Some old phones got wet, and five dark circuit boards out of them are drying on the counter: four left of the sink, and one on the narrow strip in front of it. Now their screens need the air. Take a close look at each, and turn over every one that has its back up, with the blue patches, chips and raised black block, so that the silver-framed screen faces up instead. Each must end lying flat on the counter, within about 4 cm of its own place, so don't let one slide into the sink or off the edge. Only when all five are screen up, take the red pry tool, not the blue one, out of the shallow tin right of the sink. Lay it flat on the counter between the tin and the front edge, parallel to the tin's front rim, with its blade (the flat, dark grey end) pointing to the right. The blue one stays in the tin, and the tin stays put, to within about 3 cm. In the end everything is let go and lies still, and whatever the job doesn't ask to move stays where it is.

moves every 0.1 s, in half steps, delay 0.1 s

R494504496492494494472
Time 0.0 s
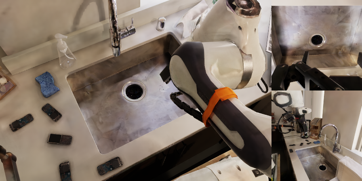C561 R534667356482597517411491456087e569595228

R488508490484488491472
R457528474471460481475
R432540461463434473486
R406554452457408474500
R390562446455394476500
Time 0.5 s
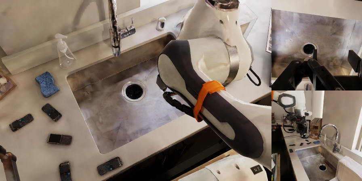C561 R527672351487599503420491440059e570591235

R384568444453388486500
R380570443454386494500
R380570443452388504500
R380570445450390510500
R380570445449392518500
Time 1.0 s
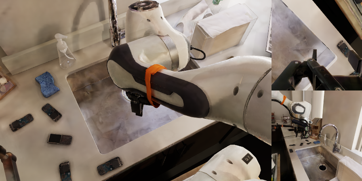C561 R504686337502596474476475406060e565580261

R378570447449394524500
R378572449447396530500
R376574449447400534500
R374576451448402540500
R374576451448406544500
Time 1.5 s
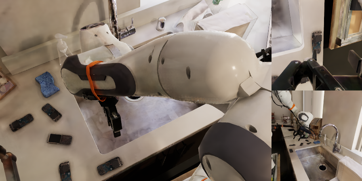C561 R482701324512586451543451424060e543578283

R372578449448408550500
R368580447448410554500
R366582447448414558500
R366582447450416562500
R372582449454422564500
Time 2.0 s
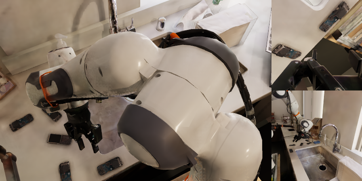C561 R460717312519575436588458477060e516587296

R376580453458428564500
R394570462468442557500
R409562473478452551500
R436546490489470538500
R454532500499482530500
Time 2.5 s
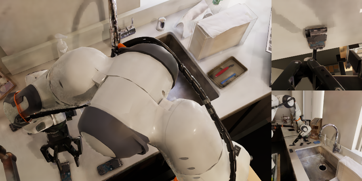C561 R442732301523568431597489521060e499600304

R470514505501492520500e505506518
R478500507501498514500e511500516
R486494509500498510500
R494496512500498508500
R496496510500498506500
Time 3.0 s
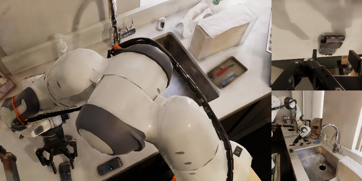C561 R438735301520570431597497526060e498602306

R496498508500498506500
R498498506
R498498504
hold
hold
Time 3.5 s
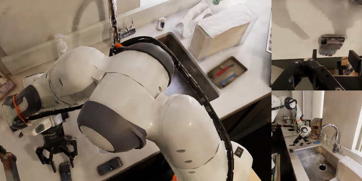C561 R437735302519570431597500526060e499602307

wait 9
R500500504
R498502508
R494502512
R493504514502502498500
R492510512e501512522
R494516508e501516526
R494520506
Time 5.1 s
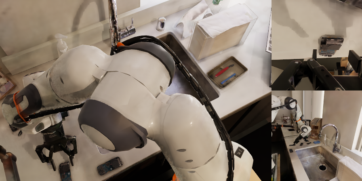C561 R437734304519571432596500527060e499602307

R492522502
R492524500498504496489
R492524498500504496489
R490522498500504496493
R490520498e499520526
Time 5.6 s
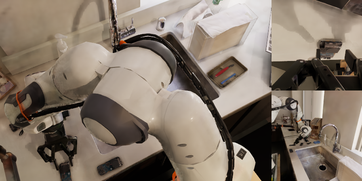C561 R437736304518571432596501527048e500603310

R490520498e501520530
R492520500
R492520500
R492520500
R492518498
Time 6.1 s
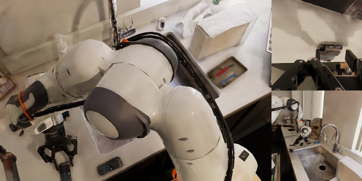C561 R437737304518571432596501527050e501604312

R490516496
R490514498
R490512498
R492512500
R492512500
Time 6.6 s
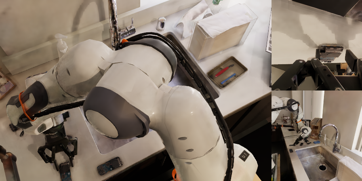C561 R437738304518571432596500527050e500604313

R494508500
R496506500
R498504500
R500504500
R500504500
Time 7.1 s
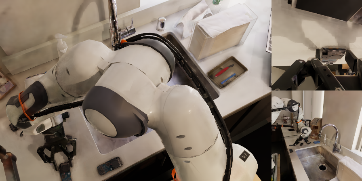C561 R436739304518571432597499525050e500606313

R502504500
R502502496
R504500490
R506500488
R505500486
R506500488500498500460e510498510
R506500490500498500460e512498512
R508500494500500500460
R510502498500500500462
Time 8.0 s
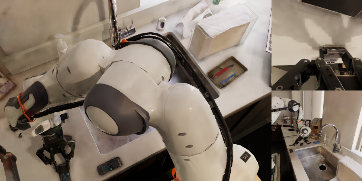C561 R435739303519571432597499526038e500606314

R510482498500504496462
R510464496502508490462
R508448494503528470490
R506432494504544452490
R504426492503558434490
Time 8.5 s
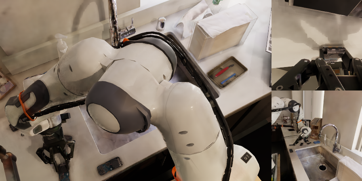C561 R435738302519570431598491517038e501606315

R500424492503568424490
R496432492503572418490
R494438490503572414490
R494442488503570410490
R492444488502568408490
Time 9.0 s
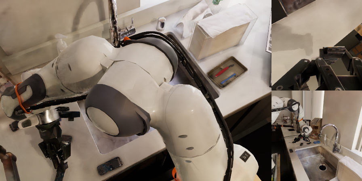C561 R436730302521564426580445476038e501605313

R490446490504566408490
R490450492504564406490
R490450492504562406490e484512499
R492452492504562404490e486514501
R492452490504560402490
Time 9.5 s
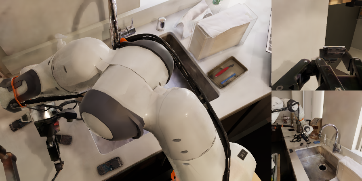C561 R436724301523555420520417448038e498606313

R494452492504558400490
R496456492504554400490
R496458490506552398490
R498462488506550396490
R498464488508548394490
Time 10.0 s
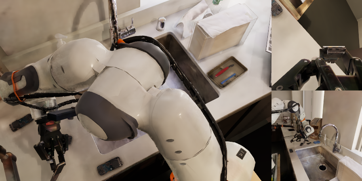C561 R437719300525545414449431449038e496609313

R499472486508546392490
R499480486508544392490
R499494484506538406490
R499506482505530418490
R497518482500520446490
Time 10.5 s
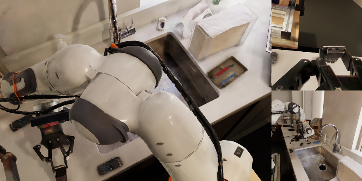C561 R439720298526536410407483467038e492613313

R495524484497512470490
R492524492495506486490
R486524501496504494490
R481522519
R477524533
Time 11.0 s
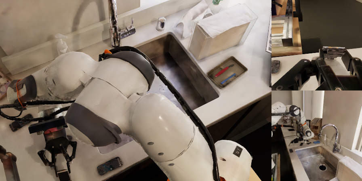C561 R440727296526531409404500472038e489619314

R477526537
R479526537
R483516527
R487504517
R488494510498498498522
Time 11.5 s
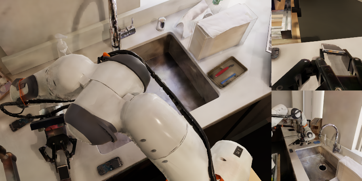C561 R438732301525531408404500474037e487624317

R490488506498498500522
R492486506498498500522
R494484504498498498515
R496482502498498498506
R496486500
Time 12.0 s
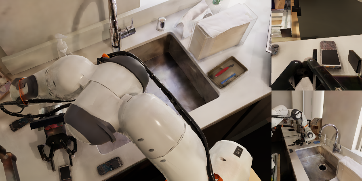C561 R437733302526531409404500473059e486626317

R498490498
R498494498
hold
hold
hold
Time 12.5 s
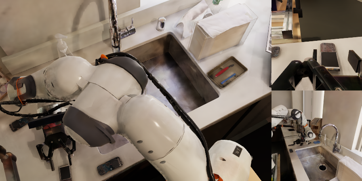C561 R437731302527531409404501472059e486626316

hold
hold
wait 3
R490486510508508500500
R479470523514514497500
R452464554528532495500
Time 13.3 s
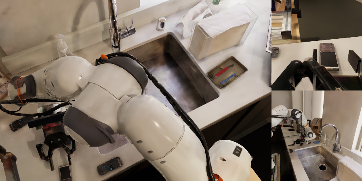C561 R436731302525531408404502474059e486626316

R429462579542546494500
R412470595548560494500
R410476602550568494500
R412486599542574494500
R416496597536578497500
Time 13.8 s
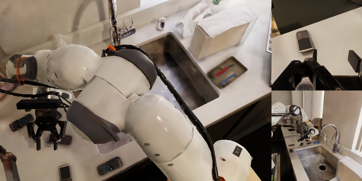C561 R420726319498550413401508507059e490618315

R416506595528580499500
R418512595520582501500
R420518595512582504500
R422522597506582506500
R433526589500572508500
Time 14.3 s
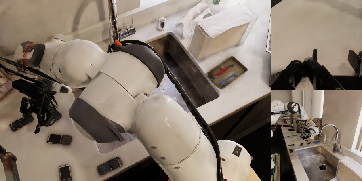C561 R400727338456559432417503556059e493613314

R443532580496564510500
R460540558494546508500
R473546539496532504500
R487536523500518502500
R491524514504508502500e507510518
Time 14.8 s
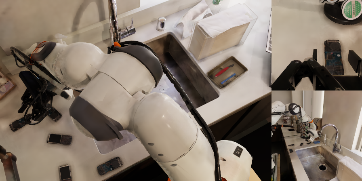C561 R391732350433554449441503580059e492616316

R492512510506504502500e509504514
R494506510506502502500
R498506510506500500500
R500508508508500500500
R502508506506498500500
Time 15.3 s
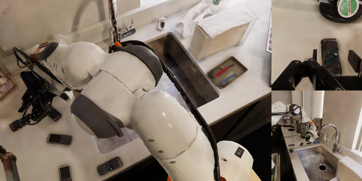C561 R390733351431553451443503582059e493617317

R504508502
R504506500
R504504500
hold
hold
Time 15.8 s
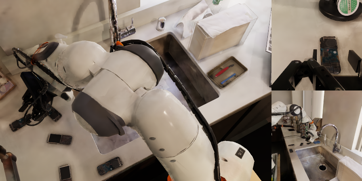C561 R390734352431554451443501582059e493617318

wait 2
R502506500
R504510502500498500500
R504518502
R502522502
R500520502500500500490
R500516500500500500490
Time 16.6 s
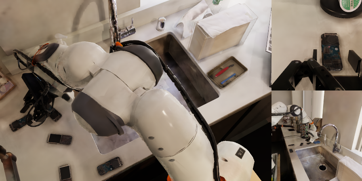C561 R391736352432555451442501581058e493618319

R498510502500500500493
R498506502
R496504502
R498504502
R498506502
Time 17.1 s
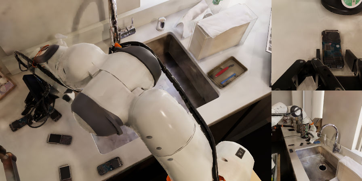C561 R391738352432555451442501581049e492620319

R498508502
R500508500
R500508500
R500508500
R500508500
R500508500
R500508500
R500508500
R500506500
R500504500498500500460
R500502500498500500460
R500502500500500500460
R502502500500500500462
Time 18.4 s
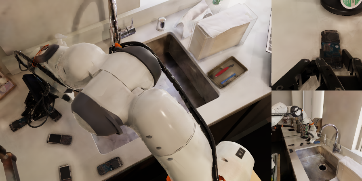C561 R390738352432554451441500581037e492620319

R502482500504498504462
R502462498510494508462
R502444496531482523490
R502428494547472536490
R504422490562464546490
